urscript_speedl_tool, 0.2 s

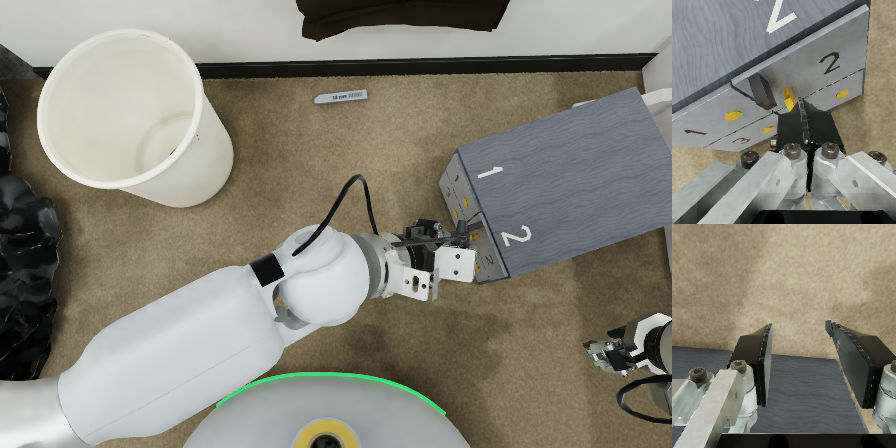R 328 671 -44, 0 100 -1, -92 0 -39, 40. L 144 670 94, 65 73 22, -7 34 -94, 0. Camera 860, -7 98 19, 100 7 0

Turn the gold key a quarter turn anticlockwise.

speedl(in_tool([0.000, 0.000, 0.000, 0.00, 0.00, 0.00]), a=5) # right
rq_move(154) # right
speedl(in_tool([-0.031, 0.022, 0.083, 0.00, 0.00, 0.00]), a=5) # left
rq_move(255) # left
